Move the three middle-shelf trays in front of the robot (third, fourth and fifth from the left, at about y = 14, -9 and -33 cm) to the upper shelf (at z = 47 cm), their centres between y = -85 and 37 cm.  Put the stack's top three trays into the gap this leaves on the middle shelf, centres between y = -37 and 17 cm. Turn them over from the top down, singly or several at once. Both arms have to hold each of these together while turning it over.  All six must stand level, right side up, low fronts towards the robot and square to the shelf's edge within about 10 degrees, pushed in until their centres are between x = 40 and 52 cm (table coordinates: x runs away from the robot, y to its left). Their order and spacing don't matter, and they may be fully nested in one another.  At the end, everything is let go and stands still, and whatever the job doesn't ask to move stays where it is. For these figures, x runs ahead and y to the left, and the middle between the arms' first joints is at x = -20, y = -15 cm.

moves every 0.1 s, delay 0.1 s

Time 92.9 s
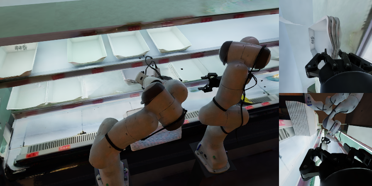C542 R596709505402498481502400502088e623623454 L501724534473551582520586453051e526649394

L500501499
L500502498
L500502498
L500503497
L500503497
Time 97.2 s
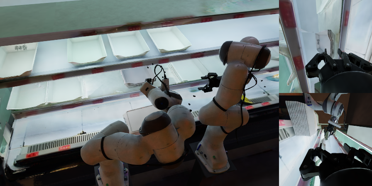C542 R596709505402498481502400502088e623623454 L511711504480539590510592462051e523653355

L496517489498501504500
L496517489498501504500
L496517489498501504500
L496517489498501504500
L496517489498501504500
L497516490498501504500
L498513492499501504500
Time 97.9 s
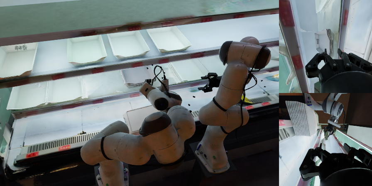C542 R596709505402498481502400502088e623623454 L511713503480540590510592462051e524654354

L500507496500501503500
L500504499
L501503500
L501503500
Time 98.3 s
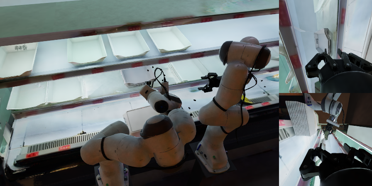C542 R596709505402498481502400502088e623623454 L510715501479539590508592462051e524656352

L501504500
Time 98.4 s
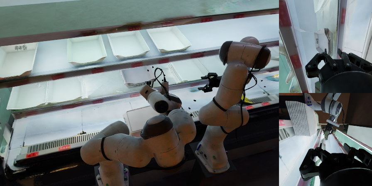C542 R596709505402498481502400502088e623623454 L510715501479539590507592462051e524656352

done
